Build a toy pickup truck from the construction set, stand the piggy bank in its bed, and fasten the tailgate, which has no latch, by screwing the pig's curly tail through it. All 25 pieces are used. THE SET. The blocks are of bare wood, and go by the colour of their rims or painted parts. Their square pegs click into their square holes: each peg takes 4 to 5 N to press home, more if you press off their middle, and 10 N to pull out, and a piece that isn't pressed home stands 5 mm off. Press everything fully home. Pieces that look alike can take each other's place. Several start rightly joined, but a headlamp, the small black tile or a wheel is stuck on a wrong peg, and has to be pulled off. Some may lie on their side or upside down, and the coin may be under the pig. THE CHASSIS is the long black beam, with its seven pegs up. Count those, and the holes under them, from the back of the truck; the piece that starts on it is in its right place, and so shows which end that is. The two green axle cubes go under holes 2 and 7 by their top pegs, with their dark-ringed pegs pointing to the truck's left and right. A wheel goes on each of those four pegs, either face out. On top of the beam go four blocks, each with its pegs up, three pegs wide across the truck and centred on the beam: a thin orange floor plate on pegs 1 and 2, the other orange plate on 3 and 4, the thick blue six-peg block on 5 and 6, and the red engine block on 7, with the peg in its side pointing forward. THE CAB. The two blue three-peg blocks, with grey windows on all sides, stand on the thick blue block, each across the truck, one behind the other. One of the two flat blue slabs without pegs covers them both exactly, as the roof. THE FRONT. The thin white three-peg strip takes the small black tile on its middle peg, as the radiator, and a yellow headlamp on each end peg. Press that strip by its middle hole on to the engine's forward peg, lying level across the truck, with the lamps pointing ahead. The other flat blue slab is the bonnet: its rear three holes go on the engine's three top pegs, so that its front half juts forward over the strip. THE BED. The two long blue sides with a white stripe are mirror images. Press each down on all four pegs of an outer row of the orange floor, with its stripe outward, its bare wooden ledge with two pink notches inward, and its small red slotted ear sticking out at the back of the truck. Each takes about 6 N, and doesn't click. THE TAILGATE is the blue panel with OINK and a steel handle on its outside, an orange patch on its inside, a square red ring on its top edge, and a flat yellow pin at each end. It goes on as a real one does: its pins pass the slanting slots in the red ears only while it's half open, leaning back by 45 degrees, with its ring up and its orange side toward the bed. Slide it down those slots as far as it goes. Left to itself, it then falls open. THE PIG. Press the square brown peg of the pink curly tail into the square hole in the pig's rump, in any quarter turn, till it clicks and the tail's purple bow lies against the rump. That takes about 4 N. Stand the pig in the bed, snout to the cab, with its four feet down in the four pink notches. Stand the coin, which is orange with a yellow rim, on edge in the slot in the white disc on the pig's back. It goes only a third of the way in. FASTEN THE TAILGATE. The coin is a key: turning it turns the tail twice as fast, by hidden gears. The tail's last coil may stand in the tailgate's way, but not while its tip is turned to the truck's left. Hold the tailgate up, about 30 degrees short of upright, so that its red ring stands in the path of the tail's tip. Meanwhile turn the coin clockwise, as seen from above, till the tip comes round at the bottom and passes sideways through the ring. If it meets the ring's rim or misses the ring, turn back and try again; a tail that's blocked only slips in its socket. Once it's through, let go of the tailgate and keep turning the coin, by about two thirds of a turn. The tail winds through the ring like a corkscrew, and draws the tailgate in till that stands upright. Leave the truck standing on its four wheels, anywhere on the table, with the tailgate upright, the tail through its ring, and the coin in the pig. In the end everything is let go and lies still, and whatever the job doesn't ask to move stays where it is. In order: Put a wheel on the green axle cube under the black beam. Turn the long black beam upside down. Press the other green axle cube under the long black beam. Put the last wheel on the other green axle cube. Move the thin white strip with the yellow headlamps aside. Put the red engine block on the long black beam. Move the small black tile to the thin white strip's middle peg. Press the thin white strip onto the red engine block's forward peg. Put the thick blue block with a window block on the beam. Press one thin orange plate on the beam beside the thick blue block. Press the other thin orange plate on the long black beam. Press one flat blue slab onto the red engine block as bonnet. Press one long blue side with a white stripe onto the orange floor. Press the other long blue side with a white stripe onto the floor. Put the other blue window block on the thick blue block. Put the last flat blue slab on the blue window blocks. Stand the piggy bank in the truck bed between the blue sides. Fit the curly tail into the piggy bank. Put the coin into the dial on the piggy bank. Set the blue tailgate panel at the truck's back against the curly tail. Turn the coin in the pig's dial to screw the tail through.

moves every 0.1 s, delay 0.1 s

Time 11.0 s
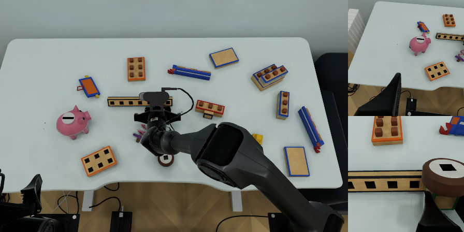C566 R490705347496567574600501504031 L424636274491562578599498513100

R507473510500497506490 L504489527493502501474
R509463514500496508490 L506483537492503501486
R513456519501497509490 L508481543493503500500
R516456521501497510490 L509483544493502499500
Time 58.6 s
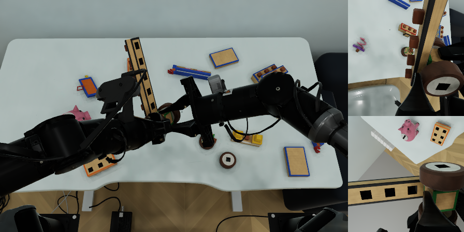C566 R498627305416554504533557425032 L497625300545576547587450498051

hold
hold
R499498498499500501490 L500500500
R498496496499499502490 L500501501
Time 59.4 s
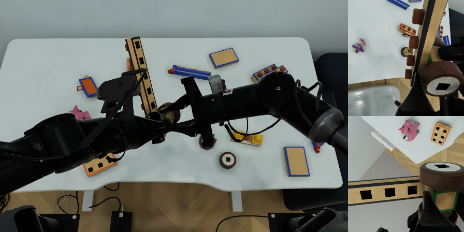C566 R498627306416554504533557425032 L497625300545576547587450497051

R494489486498496504490 L500508503
R494487484498495504490 L500509503
R493486482498494505490 L500510503500500503490
R493487482498494504490 L500510503
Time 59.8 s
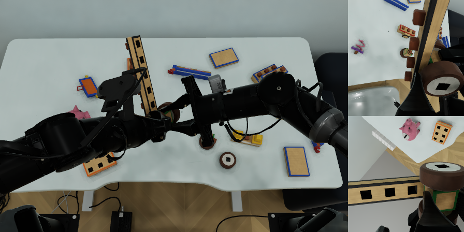C566 R498626306415553504532557425032 L497625301546575548586449497051

R492485480497494505490 L500511502
R491483478496493506490 L500511503500499503490
R491481476496492506490 L499512503500499503490
R490480474496492507490 L499513504500500503490
R489478472496491507490 L499513504500500504490
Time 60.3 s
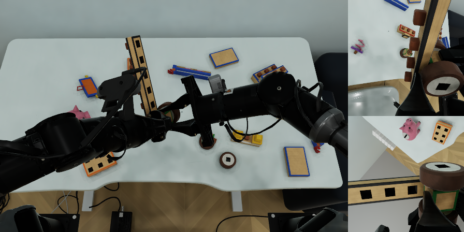C566 R498626306415553504532557425032 L497625301546575548586449497051

R488476470496490508490 L499514505500500504490
R488476470495490508490 L499513505500500504490
R488474468495490508490 L498514505500500504490
R487472465495489509490 L498514505500500504490
R486470463495488510490 L498515505500500505490
R486468461495487510490 L498516506500499505490
R486469462494488510490 L498516506500499505490
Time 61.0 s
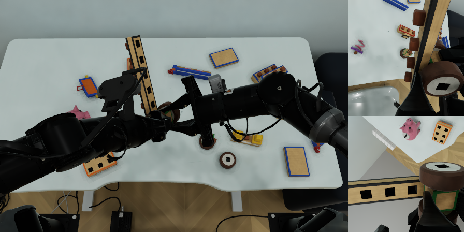C566 R498626306415553505532558425032 L497625301546575548586449497051

R486469462494488510490 L498516506500499505490
R500500500500500500490 L500500500500500500490
hold
R498497497 L500502501
R498496496 L500504501
R499498499500500501490 L500503500
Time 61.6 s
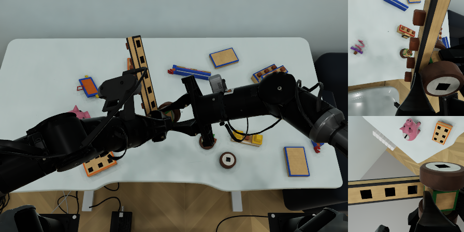C566 R498626306415553505532558425032 L497626302546575548586449497051

R500500501500501500490 L499503500
R501502503 L499502500
R502504504500502499490 L499501500
R504505506501502498490 L499500499
R504507507501502498490 L499500499500500500490
R503506505
R503506505
R503506505
R503506504
R503506504
R503506504
R503506505
R503506504
R503506504
R503506504
R503506504
R503506504
R503506504
R503505504
R503505504
R502504504
R502504504
R503504504
R503504504
R502504504
R502504504
R503504504
R503504504
R502504504
R502504504
R501502501500501499490 L499501500500500501490
R499499498499500500490 L499502501500501502490
R498497496499499501490 L499503501
R497495494499498502490 L499504501500501503490
R496493491498497502490 L500505501501502502490
R495491489498497503490 L500506502502502501490
R494489489498497504490 L500507502502502500490
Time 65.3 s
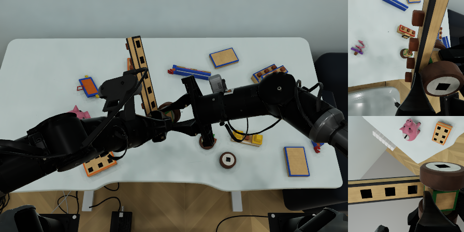C566 R498626306415553505532558425032 L497626301546575548586450495051

R493487487498496504490 L500508503501499502490
R493485485497495505490 L499509503501497506490
R492484483497495505490 L499510503500496507490
R491481481496494506490 L499511505497498508490
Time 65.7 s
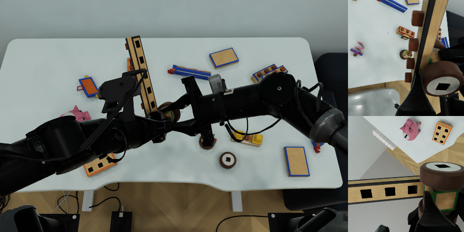C566 R498626306415553504532558426032 L497626301546574549586450495051

R490479479496494507490 L499513505494500507490
R490478477496493507490 L499514505494501507490
R489476474496492507490 L499515505495502504490
R488474471496491508490 L500517505496503502490
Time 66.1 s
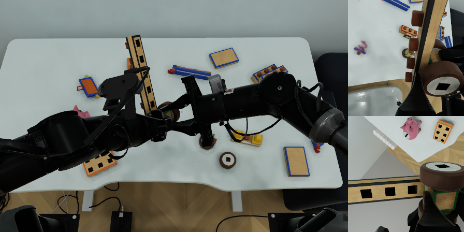C566 R498626306415552505531558424032 L497625301544577547588452496051

R488473470496490508490 L500518505497504502490
R487471467496489509490 L500519505500502502490
R486468465496488510490 L500520506503499502490
R486467463496487510490 L500521506504498502490
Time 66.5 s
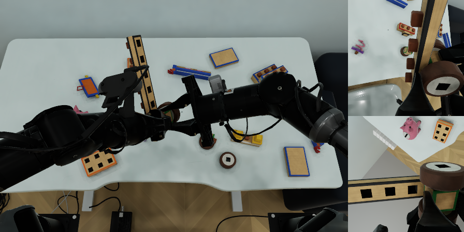C566 R498626306415552505531557424032 L497625301547575546586450494051

R485464461496487511490 L499521507503496506490
R485464461495487511490 L499521507501497507490
R485464461494487511490 L499519507500498506490
R485465461493488511490 L499518507500499506490
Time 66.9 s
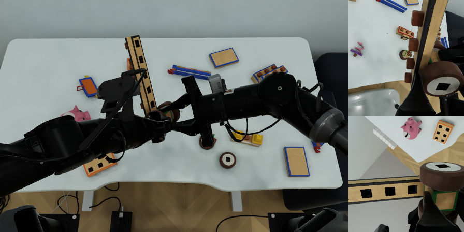C566 R498626306415552505532559426032 L497625301547573549586449495051

R485465461493488511490 L499519507500500506490
R485465461493488511490 L499519506500500506490
R485465461493488511490 L499519506500500506490
R485465461493488511490 L499519507500500506490
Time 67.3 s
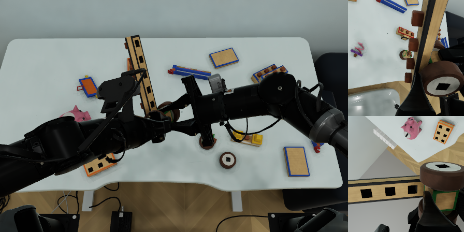C566 R498626306415552505532559426032 L497625301547573550586449495051

R485465461493488510490 L499519506500500506490
R485465461493488510490 L499519506499500506490
R485465461493488511490 L499519506499500506490
R485465461493488511490 L499519506499500506490
R485465461493488510490 L499519507499500506490
R485465461493488510490 L499519506499500506490
R485465461493488511490 L498519506499500506490
R485465461493488511490 L498519506499500506490
R485465461493488510490 L499519506499500506490
R485465461493488510490 L499519506499499506490
R485465461493488511490 L498519507499499506490
R485465461493488511490 L499519506499499506490
R485465461493488510490 L499519506499500506490
R485465461493488510490 L499519506499500506490
R485465461493488511490 L499519506499500506490
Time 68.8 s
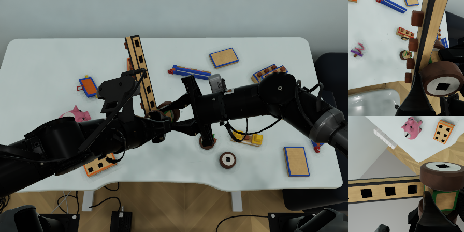C566 R498626306415552505532559426032 L497625301546573550586449495051

R485465461493488511490 L499519506499500506490
R485465461493488510490 L499519506499500506490
R485465461493488510490 L499519506499500506490
R485465461493488511490 L499519506499500506490
R485465461493488511490 L499519506499500506490
R485465461493488510490 L499519506499500506490
R485465461493488510490 L499519506499500506490
R485465461493488511490 L499519506499500506490
R485465461493488511490 L499519506499500506490
R485465461493488510490 L499519506499500506490
R485463458493487511490 L499519506499500506490
R485462458493487511490 L499519506499500506490
R485463458493487511490 L499519506499500506490
R485463458493487511490 L499519506499500506490
R485463458493487511490 L499519506499500506490
R485463458493487511490 L499519506499500506490
R485463458493487511490 L499519506499500506490
R485463458493487511490 L499519506499500506490
R485463458493487511490 L499519506499500506490
R485463458493487511490 L499519506499500506490
R485463458493487511490 L499519506499500506490
R485463458493487511490 L499519506499500506490
R485463458493487511490 L499519506499500506490
R485463458493487511490 L499519506499500506490
R485463458493487511490 L499519506499500506490
R485463458493487511490 L499519506499500506490
R485463458493487511490 L499519506499500506490
R486468463494488510490 L499516506499500505490
R488472467494490508490 L499514505500500504490
R489475469495490507490 L499513505500500504490
R489477471495491507490 L500513505499500504490
R490479473495492506490 L500513505499500504490
R491481475495492506490 L500513504499500504490
R491483477496493505490 L500512504499500504490
R492485478496494504490 L501511504499500503490
R493486480496494504490 L501510504499500503490
R492486480496494504490 L501511504499500503490
R492486479496494504490 L501511504499500503490
R492486479496494504490 L501511504499500503490
R492486479496494504490 L501511504499500503490
R492486479496494504490 L501511504499500503490
R492486479496494504490 L500510504499499503490
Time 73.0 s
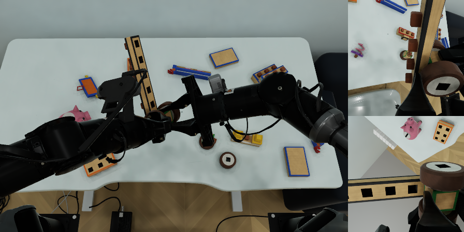C566 R498626306415552505532558425032 L497625301546573550586450494051

R492486480496494504490 L500509504
R492486480496494504490 L500509503
R492484478496493505490 L500510504499500503490
R491482476496492506490 L500511504499500504490
R490480473495492506490 L500511504499500504490
R489478471495491507490 L500512505498499505490
R489477470494491507490 L499512505498500505490
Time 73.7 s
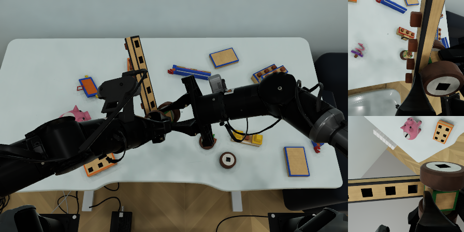C566 R498626306415552505531558425032 L497625301546574549586450494051

R488475468494490508490 L499511505498500505490
R488473466494489508490 L499512506499500504490
R487472465495489508490 L499513507501500503490
R487470463494488509490 L499514507502500502490
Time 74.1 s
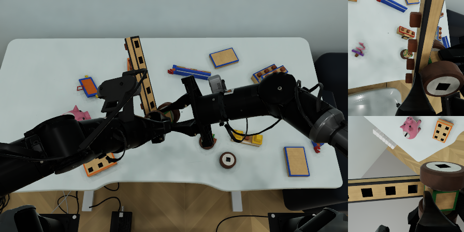C566 R498626306415552504531558424032 L497625301546574549587450493051

R486469462494488509490 L499514507
R486467460494487510490 L499515507501498504490
R486467461494487510490 L499514508501498505490
R486467461494487510490 L499514508501499505490
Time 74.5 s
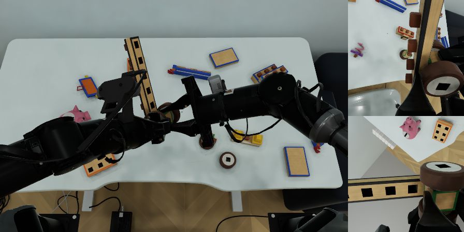C566 R498626305415552504532558425032 L497625301547573549586450494051

R486467461494488510490 L499514508501499505490
R486468461493488510490 L499514508501499505490
R486468461493488510490 L499514508501499505490
R486468461493488510490 L499515508501500505490
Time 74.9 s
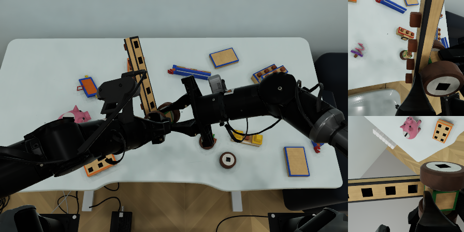C566 R498626305415552504532558425032 L497625301546573550586450494051

R486468461493488510490 L499515508500500505490
R486468461493488510490 L499515508500500505490
R486468461493488510490 L499514508501500504490
R486468461493488510490 L499514508500499504490
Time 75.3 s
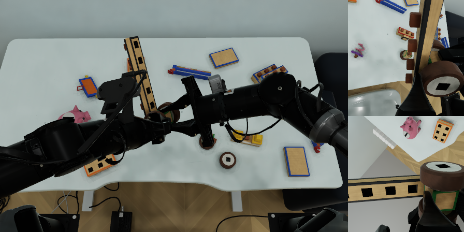C566 R498626305415552504532558425032 L497625301546573550586450493051

R486468461493488510490 L499515508500499504490
R486468461493488510490 L499515508500499504490
R486468461493488510490 L499515508500499504490
R486468461493488510490 L499514508500499504490
R486468461493488510490 L499514508500499504490
R486468461493488510490 L499515508500499504490
R486468461493488510490 L499515508500499504490
R486468461493488510490 L499514508500499504490
R486468461493488510490 L499514508500499504490
R486468461493488510490 L499515508500499504490
R486468461494488510490 L499515508500499504490
R486468461494488510490 L499515508500499504490
R486468461493488510490 L499514508500499504490
R486468461494488510490 L499514508500499504490
R486468461494487510490 L499515508500499504490
R486468461494488510490 L499515508500499504490
R486468461494488510490 L499515508500499504490
R486468461494487510490 L499515508500499504490
R486468461494487510490 L499514508500499504490
R486468461494488510490 L499514508500499504490
R486468461494488510490 L499515508500499504490
R486468461494487510490 L499515508500499504490
R486468461494487510490 L499514508500499504490
R486468461494488510490 L499514508500499504490
R486468461494488510490 L499515508500499504490
R486468461494487510490 L499515508500499504490
R486468461494487510490 L499514508500499504490
R486468461494487510490 L499514508500499504490
R486468461494488510490 L499515508500499504490
R486468461494488510490 L499515508500499504490
R486468461494487510490 L499515508500499504490
R486468461494487510490 L499514508500499504490
R486468461494488510490 L499514508500499504490
R486468461494488510490 L499514508500499504490
R486468461494487510490 L499515508500499504490
R486468461494487510490 L499515508500499504490
R486468461494487510490 L499515507500499504490
R486468461494488510490 L499514508500499504490
R488473466494489508490 L499512507500499503490
R489477471495491507490 L500510506500500503490
R490480474495492506490 L500509505
R491482476496492505490 L500508505500499502490
R492483478496493505490 L500507505
R492485480497494504490 L500507504
R493487482497494504490 L500507504
R494489484497495503490 L501506504500500502490
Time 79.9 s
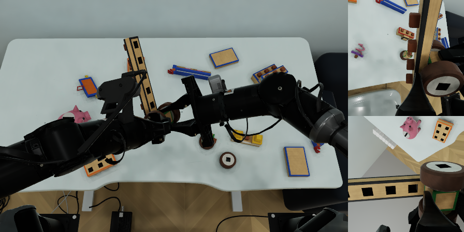C566 R498626305415552504531558425032 L497625301546573550586450493051

R494491486497496503490 L501506503
R494490486497496503490 L501507504
R494490485498496503490 L501507504
R494490485497496503490 L501507504
R494490485497495503490 L501507504
R494490485497495503490 L501507503
R494490485497495503490 L501506503
R494490485497495503490 L501507503
R494490485498495503490 L501507503
R494490486498496503490 L501507503
R495491486498496503490 L501506504
R493488483497495503490 L501507504
R492486480497494504490 L501508504499501503490
R491483478496493505490 L501509505498501503490
R490481476496492506490 L501509505498501503490
R490479474496492507490 L500509506498501503490
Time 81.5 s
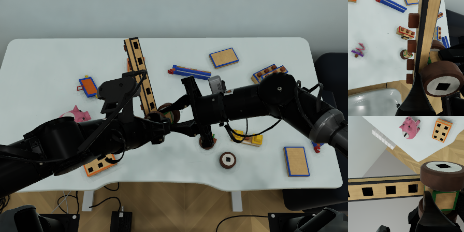C566 R498626305415552504531556424032 L497625301547574548586450493051

R489477472497491507490 L500510507500501502490
R488474470496490508490 L501511508502501501490
R488473469496489508490 L501511508
R487470466496489509490 L501513508502498503490
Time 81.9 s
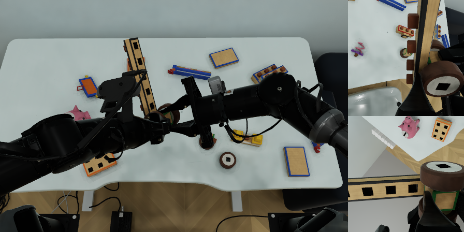C566 R497626305415552503531556423032 L497625301548574548586449491051

R486468464496488510490 L500513509502496506490
R486467463495488510490 L500515509501495507490
R486468463495488510490 L500515510501496507490
R486468464495488510490 L500515510501498506490
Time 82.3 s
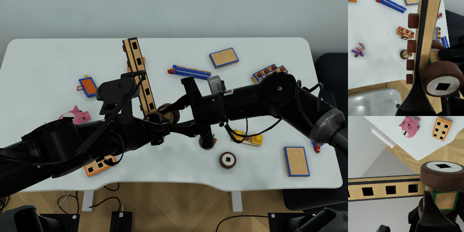C566 R497625305414552503532557424032 L497625300546574550587450494051

R486468464495488510490 L500515510501499506490
R486468464495488510490 L500515510501499506490
R487469464495488510490 L500515510500499506490
R487469463494488510490 L500516510500499505490
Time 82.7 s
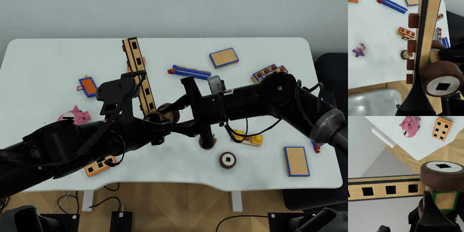C566 R497625305414551503532557424032 L497625300545574550587451494051

R487469463494488510490 L500516510500499505490
R487469463494488510490 L501516510500499505490
R487469463495488510490 L501516510500499505490
R487469463494488510490 L501516510500499505490
R487469463494488510490 L500516510500499505490
R487469463495488509490 L500516510500499505490
R487470463495488509490 L501516510500499505490
R487470463494488510490 L501516510500499505490
R487469463494488510490 L501516510500499505490
R487469463495488509490 L501516510500499505490
R487470463495488509490 L501516510500499505490
R487469463494488510490 L501516510500499505490
R487469463494488510490 L500516510500499505490
R487470463495488509490 L500516510500499505490
R487470463495488509490 L501516510500499505490
R487469463495488510490 L501516510500499505490
R487470463495488510490 L500516510500499505490
R487470463495488509490 L500516510500499505490
R487470463495488509490 L501516510500499505490
R487470463495488509490 L501516510500499505490
R487469463495488510490 L500516510500499505490
R487470463495488510490 L500516510500499505490
R487470463495488509490 L501516510500499505490
R487470463495488509490 L501516510500499505490
R487470463495488509490 L500516510500499505490
R487470463495488509490 L500516510500499505490
R487469463495488510490 L501516510500499505490
R487470463495488510490 L501516510500499505490
R487470463495488509490 L501516509500499505490
R487470463495488509490 L500516510500499505490
R487470463495488509490 L500516510500499505490
R487470463495488510490 L501516510500499505490
R487469463495488509490 L501516510500499505490
R487470463495488509490 L501516510500499505490
R487470463495488509490 L500516509500499505490
R487470463495488509490 L501516509500499505490
R487470463495488509490 L501516510500499505490
R487470463495488509490 L500516510500499505490
R487470463495488509490 L501516510500499505490
R487470463495488510490 L501516510500499505490
R487470463495488509490 L500516509500499505490
R487470464495488509490 L501516509500499505490
R489476470496490508490 L501514509500499504490
R491481475496492506490 L501512508500499504490
R492484478497493505490 L500510507500499504490
R493487481497494504490 L500509507500499503490
R494489483498495503490 L501508506500499503490
R495490485498495503490 L501508506
R495492487498496502490 L500507506
R496494489498497502490 L500506505
R497496491499497501490 L500505505501499502490
R497497492 L501505505
R497497492 L501505505
R497497492 L501507505
R497497492 L501507505
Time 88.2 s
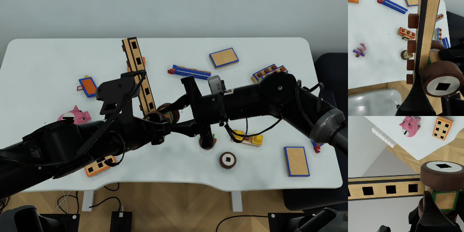C566 R497625305414551503531557424032 L497625300545574550587451494051

R497497492 L501507505
R497497492 L501507505
R497497492 L501507505
R497497492 L501507505
R497497492 L501507505
R496495490499497502490 L501508506
R495493487498496502490 L501508506
R494492486498496502490 L501508506
R495492486498496503490 L501508506500499503514
R495492486498496503490 L501507506500499503514
R495492486498496502490 L501507506500499502512
R497494491500496502490 L501506505
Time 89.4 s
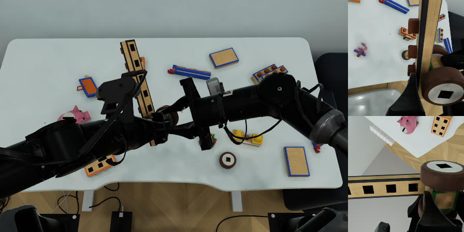C566 R496624302413550499532554422031 L496626301543575550588452496064

R499496497 L502504503
R499496497502498501490 L502504503
R499496497502498501490 L502504503
R499496497502498501490 L502504503
R499496497502498501490 L502504503
R499496497502498501490 L502503503
R499496497 L502503503
R499496497 L502503503
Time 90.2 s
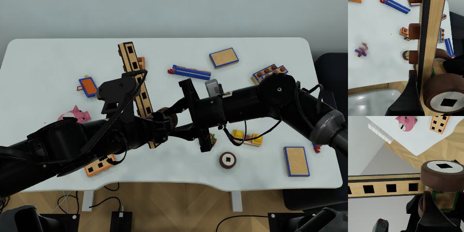C566 R496624302413550499532554422031 L496626301543575550588452496064

R499497497 L502503503
R499497497 L502503503
R499496498 L500499499
R499496497 L499496496
R499496497 L497492493501500501511
R499497497 L494489490501500501511
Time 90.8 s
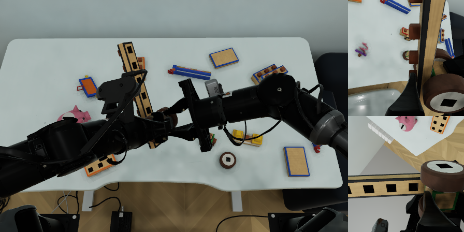C566 R496624301413550499532555423031 L496626301543575551588452496066

R499497499 L491486488501500501509
R500499503 L490485487500500501505
R502500507 L490483486
R503503511502503499490 L490482486
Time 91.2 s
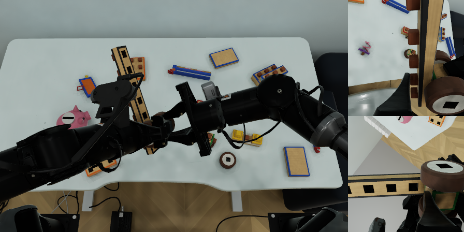C566 R495621297412547494535554424031 L494623298542576551589454495078

R504505513502504498490 L493485489
R504506515503505498490 L496489493
R504506515503505498490 L498493496
R504507515503505498490 L499493496
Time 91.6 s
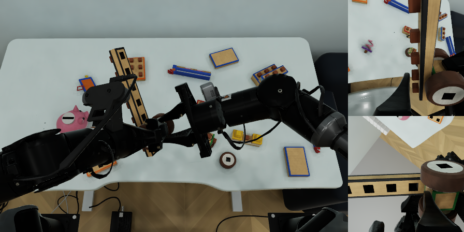C566 R495621297412547493535554424031 L492621296541576551589455496078

R504507516502505498490 L500493496
R504507516502505498490 L500494496
R504507516502505498490 L500494497
R504507516502506498490 L499493497
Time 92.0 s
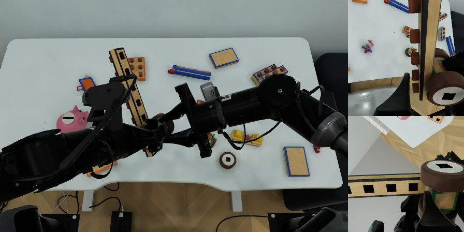C566 R495621297412547493536555424031 L492621296541576551589455496078

R504507516502506498490 L499493497
R504507516502506498490 L500493497
R504507516502506498490 L500494497
R504507516502506498490 L499494497
R504507516502506498490 L499494497
R503507515502505498490 L499494497
R503506512502504498490 L499494497
R503506508501503498490 L499494497
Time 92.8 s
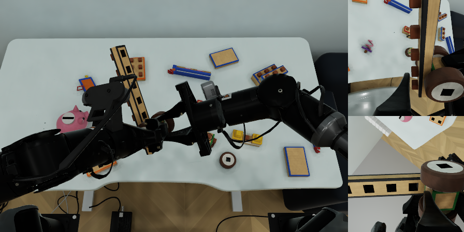C566 R495621299412547496533556424031 L492620296541575551589454496078

R502505506 L500495497
R502505505 L500496497
R502505504 L501498498
R502505504
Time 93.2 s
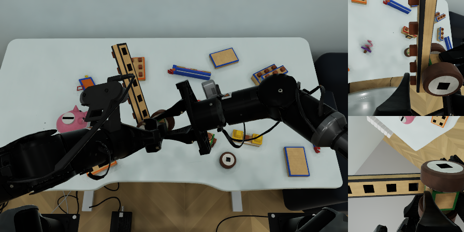C566 R495621299412548497533556424031 L492619295542575551589454495078

R502505504
R502505504
R502505504
R502505504
R502505503
R502504503
R501503502
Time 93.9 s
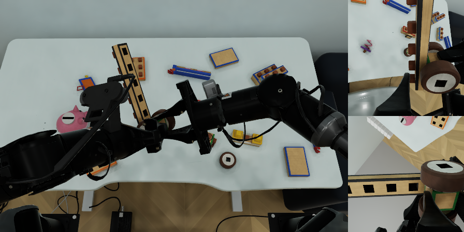C566 R495622300413548497533556424031 L492619295542575551588454495078

R501502501
R501502501
R501502501
R509505506506500496490 L494489493
R518508512512499493490 L488477485501500499500
R517507511511499494490 L488479487
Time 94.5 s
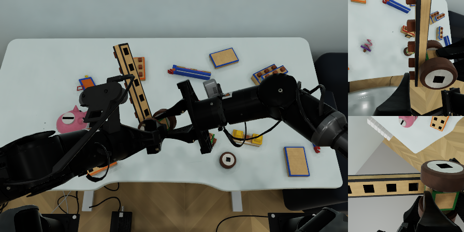C566 R496623300414550498535557425031 L492617293543575551588453495078

R516507511514499494490 L485475488499499496500
R515508511516498493490 L484472488496498493500
R513507510514498493490 L486475488495498493500
R514508512516498492490 L489484489490496493500
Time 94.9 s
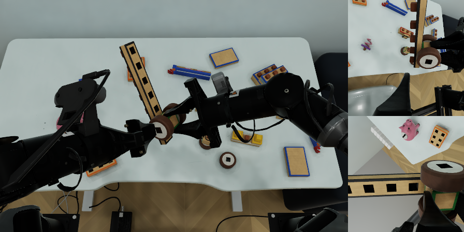C566 R502626304418557505541565436031 L486606289546572551585447498078

R516509514518498491490 L490494491486494493500
R518509516521497489490 L493500493482492493470
R519509518522497488490 L495503494481492492470
R519508518522496488490 L499505495481493491482
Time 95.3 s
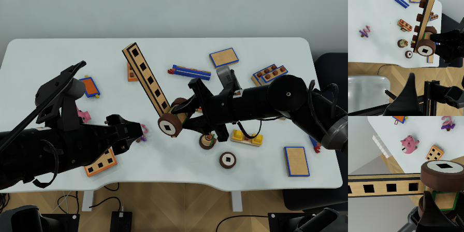C566 R506630308424564514550571450031 L483604288548576543580442514050

R519507518522496489490 L501505496481493491500
R519505518522495489490 L503504498481493490500
R518504518522495488490 L505504499482493489500
R518502519522495488490 L507504502482493488500
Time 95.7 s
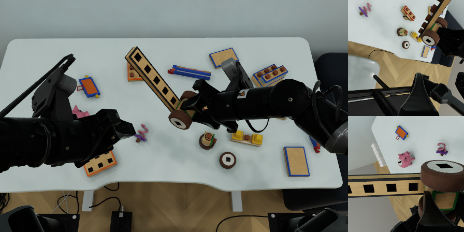C566 R511633313431568525561573469031 L483605288553578533571438534048

R517501519522495488490 L508505504483493488500
R516499518522495488490 L508505507483493488500
R516497518523495488490 L508504510484492487500
R516495518523494488490 L508504513484492486500
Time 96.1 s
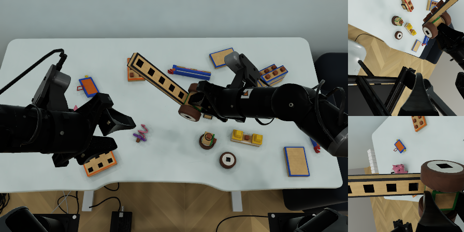C566 R516634318437570535570570486031 L484604290560575527559435548048

R515494517523494488490 L507503515485492485500
R513492517522493487490 L506502518486491484500
R512491516522493487490 L506501520486491484500
R511490516522493487490 L505501523487491483500
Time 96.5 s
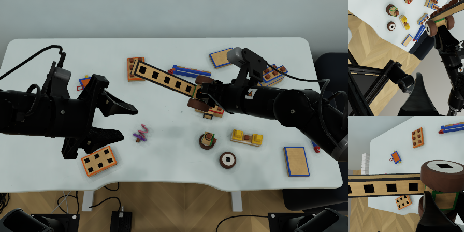C566 R521634323444569547580559508031 L485604296570568522541437566048

R511488516523493488490 L504502526488490483500
R509487515523492488490 L504506529488490483500
R508486514523492488490 L505509532488490482500
R506485512521492488490 L514518529488494486500
